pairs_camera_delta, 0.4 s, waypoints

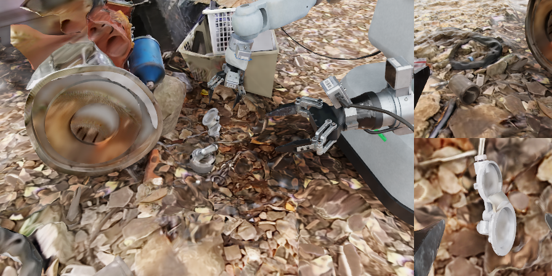R 51 -116 1202, -25 80 55, -97 -19 -16, 85. L 116 -12 637, -97 20 11, -4 -62 79, 101. Camera 792, 0 -78 -63

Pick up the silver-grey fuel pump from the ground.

R: position x=-12 y=+11 z=+23 rotation rx=+4.2 ry=-2.3 rz=-7.1 grip=-5
